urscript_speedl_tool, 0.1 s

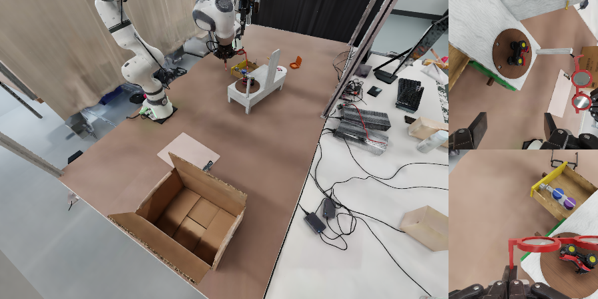R -2 534 1017, 1 88 48, 100 -4 5, 4. L 105 486 1274, -12 71 -70, -11 -71 -70, 68. Camera 864, -1 81 58, 100 2 0

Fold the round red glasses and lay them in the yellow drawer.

speedl(in_tool([0.175, 0.063, 0.151, -0.10, 0.29, 0.20]), a=5) # right
rq_move(255) # right
speedl(in_tool([0.000, 0.000, 0.000, 0.00, 0.00, 0.00]), a=5) # left
rq_move(60) # left
